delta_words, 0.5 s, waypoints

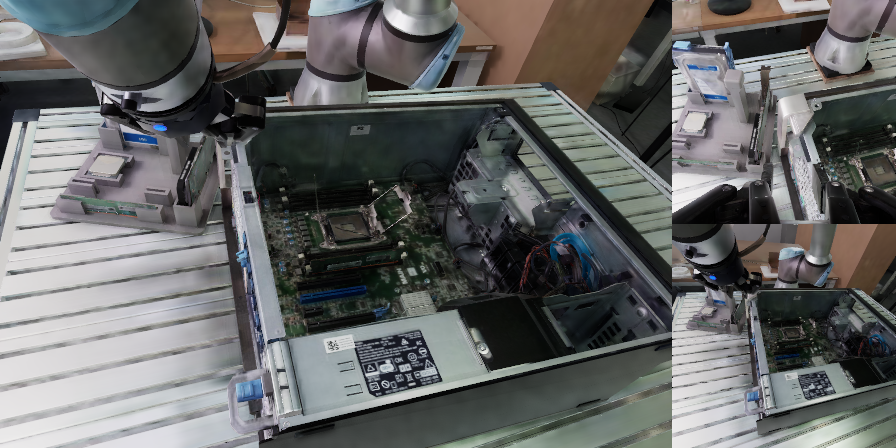R -101 285 379, 0 79 62, 100 -2 3, 35. Camera 512, 9 72 68, 99 -13 0

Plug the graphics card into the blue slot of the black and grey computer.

R left 60 down 81 away 26 tipaway 13 cw 5 tipleft 2
